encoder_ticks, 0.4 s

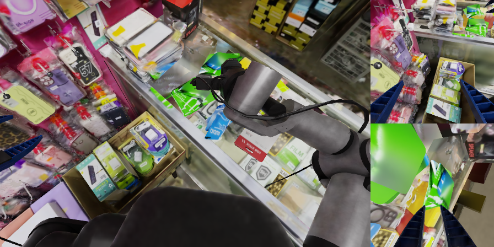R joints -79 -51 50 -109 134 -86 63, 543 -93 59, 71 10 -70, 69 10 71, 27. L joints 47 57 92 -123 -56 -81 -65, 238 411 164, 74 -33 -59, -40 -92 1, 102. Camera 128 -6 587, 38 5 -92, 12 -99 0
1148,1467,2612,806,3572,1071,2760,27,2587,2694,3092,644,1415,1129,1310,102

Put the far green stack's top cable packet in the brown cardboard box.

1133,1484,2695,902,3588,1170,2762,26,2587,2694,3092,644,1415,1129,1310,102
